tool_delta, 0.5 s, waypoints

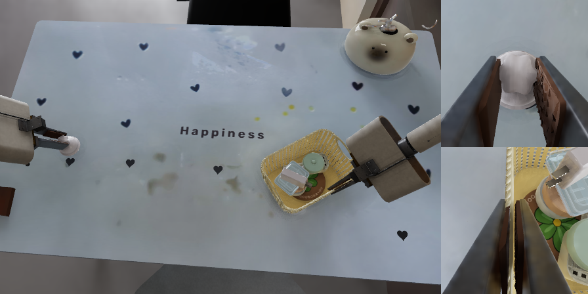R 214 763 221, -61 76 -23, -46 -11 88, 2. L -428 760 348, 48 86 16, 31 0 -95, 21. Camera 849, -5 92 39, 100 5 0

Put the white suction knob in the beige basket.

R500500500500500500498 L670579573499501501487
